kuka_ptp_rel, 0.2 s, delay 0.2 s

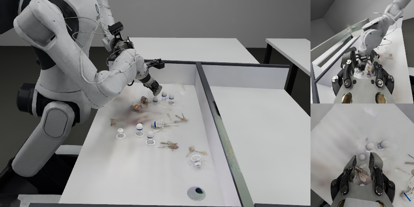R joints -41 -77 8 -95 -49 36 55, 364 124 62, 44 42 -79, 69 -72 0, 37. L joints 10 -1 45 -128 67 15 48, 231 138 263, 45 -89 6, -82 -44 -36, 39. Camera 383 -1096 653, -2 88 -48, 100 2 0

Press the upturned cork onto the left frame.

R: PTP_REL {A1 -1.06, A2 -0.16, A3 1.09, A4 -0.05, A5 -1.44, A6 -0.75, A7 0.79}
R: GRIP(37.0)
L: GRIP(39.6)
